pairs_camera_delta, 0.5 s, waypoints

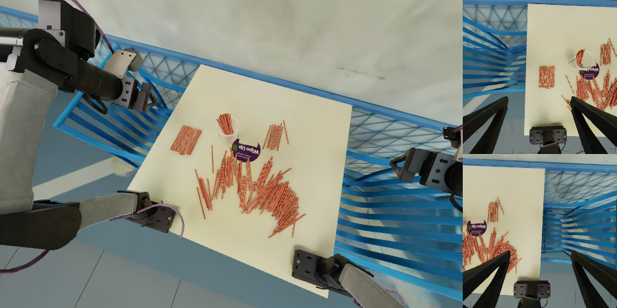R 421 35 398, 14 -7 99, 96 27 -12, 90. L -256 -155 484, 16 -5 99, 95 29 -13, 90. Camera 699, 0 -38 -93

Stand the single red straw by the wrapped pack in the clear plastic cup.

L: position x=+34 y=+25 z=+40 rotation rx=+0.2 ry=-1.2 rz=-4.3 grip=-40
